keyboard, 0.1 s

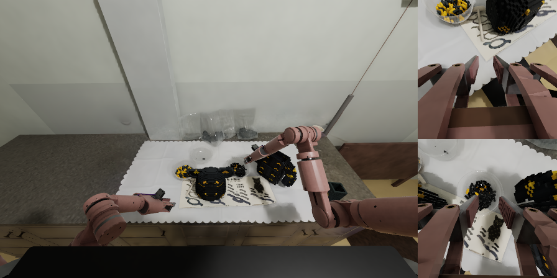R 214 598 501, -18 89 42, 92 0 39, 35. L -180 637 291, 30 86 40, 84 -4 -54, 27. Base. Camera 746, -1 66 75, 100 1 0

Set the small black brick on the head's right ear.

R> a5 f4 w7 q3 x7 L> d3 f5 w10 q1 l1 x1
